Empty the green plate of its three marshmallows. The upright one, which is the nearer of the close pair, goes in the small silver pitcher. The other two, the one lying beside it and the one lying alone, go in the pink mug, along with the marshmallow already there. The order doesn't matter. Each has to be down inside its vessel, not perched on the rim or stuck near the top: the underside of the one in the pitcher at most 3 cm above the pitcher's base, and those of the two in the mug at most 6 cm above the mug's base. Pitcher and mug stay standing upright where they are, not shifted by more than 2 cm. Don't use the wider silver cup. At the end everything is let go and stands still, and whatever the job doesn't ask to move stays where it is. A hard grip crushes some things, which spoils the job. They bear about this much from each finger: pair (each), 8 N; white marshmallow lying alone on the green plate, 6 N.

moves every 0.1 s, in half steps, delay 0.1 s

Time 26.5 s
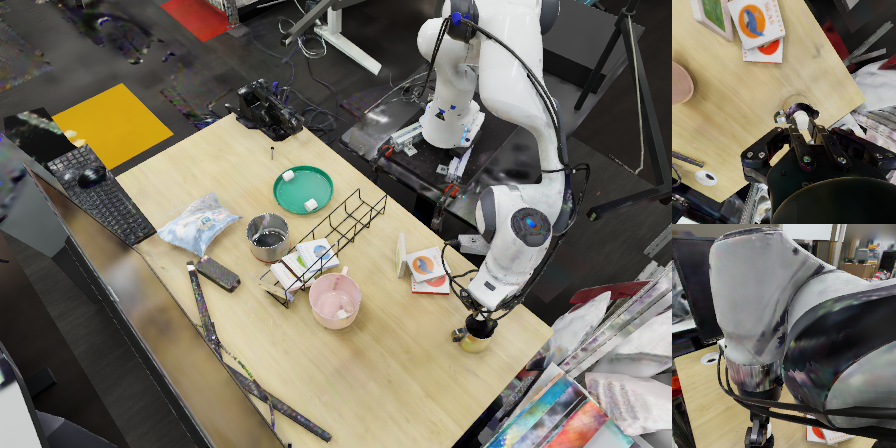C555 R583755365501600500600499498024e580632471

R504518492
R504520492
R504520492
R504516492
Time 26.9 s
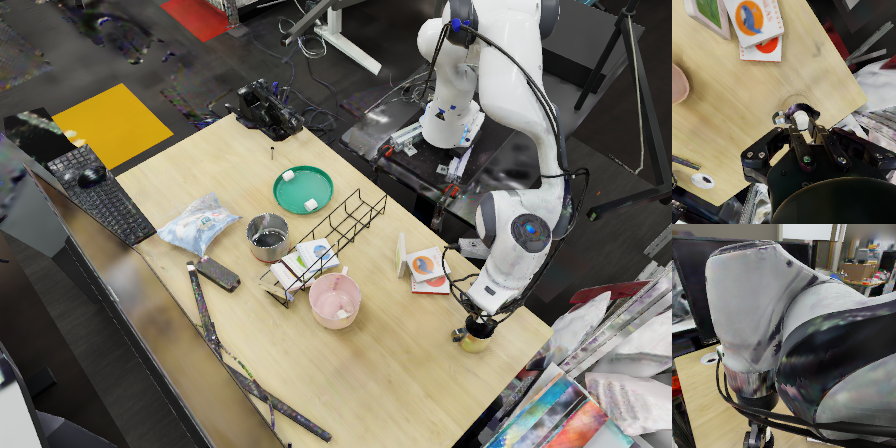C555 R584757365501600501600499498024e580634469

R505510490
R503504490
R503502490
R502502492
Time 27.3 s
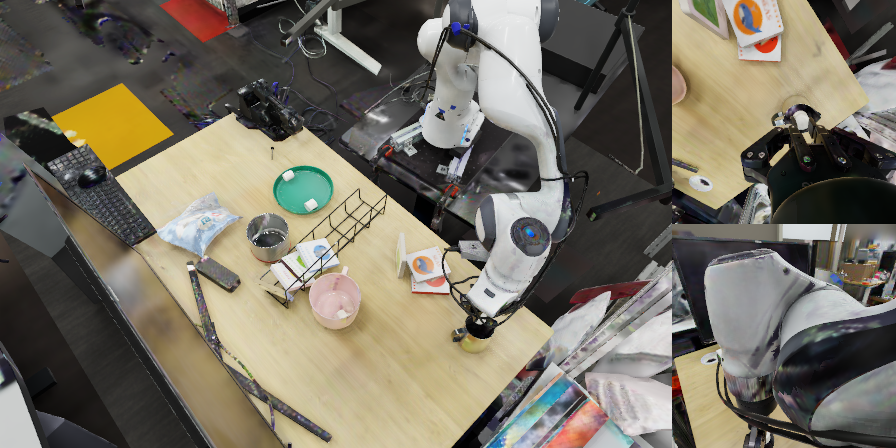C555 R584759365501600501600499498024e580635468

R502502492
R502502494
R502502494
R500502496
